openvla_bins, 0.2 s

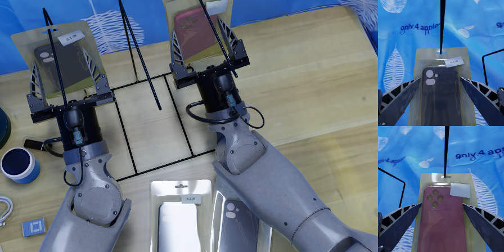R 14 -177 776, -31 -94 -13, 93 -33 14, 81. L -221 -115 745, -29 -96 -1, 95 -28 12, 81. Camera 859, 0 -40 -92

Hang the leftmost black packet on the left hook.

132 134 125 126 125 122 255 131 137 124 127 127 126 255
